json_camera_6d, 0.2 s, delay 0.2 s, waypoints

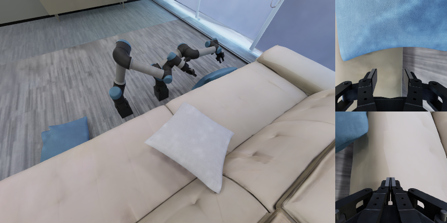R 255 -343 1121, 80 44 40, 32 25 -91, 1. L 708 -663 1561, 34 94 0, -24 9 97, 42. Camera 1243, 0 -53 -85
{"right": {"position": [0.255, -0.343, 1.121], "rotation": [0.504, -0.862, -0.060, 0.322, 0.252, -0.913], "gripper": 0.001}, "left": {"position": [0.708, -0.663, 1.561], "rotation": [-0.908, 0.330, -0.258, -0.242, 0.090, 0.966], "gripper": 0.042}}

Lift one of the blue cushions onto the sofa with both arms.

{"right": {"position": [0.295, -0.368, 1.253], "rotation": [0.448, -0.894, 0.011, 0.326, 0.152, -0.933], "gripper": 0.000}, "left": {"position": [0.710, -0.663, 1.565], "rotation": [-0.907, 0.332, -0.260, -0.241, 0.098, 0.966], "gripper": 0.043}}
